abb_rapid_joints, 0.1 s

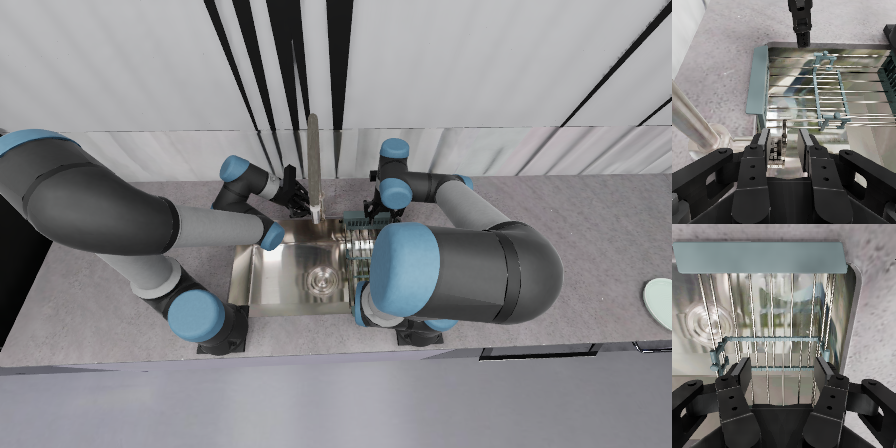R joints -187 -98 135 -115 -92 -7, 317 -212 101, -21 0 -98, 0 -100 0, 57. L joints -218 -84 142 -179 -124 43, 350 22 145, 0 -71 -71, -100 1 0, 25. Camera -162 -25 944, 49 -3 -87, -4 -100 2
T_ROB_R: MoveAbsJ [-187.3,-97.7,134.7,-115.0,-91.7,-7.1], vmax, fine, tool0;
T_ROB_R: g_MoveTo 56.8;
T_ROB_L: MoveAbsJ [-217.6,-83.6,141.6,-179.5,-124.0,42.7], vmax, fine, tool0;
T_ROB_L: g_MoveTo 25.2;

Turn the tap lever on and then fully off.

T_ROB_L: MoveAbsJ [-220.7,-80.5,143.3,-186.5,-121.8,40.1], vmax, fine, tool0;
T_ROB_L: g_MoveTo 25.1;
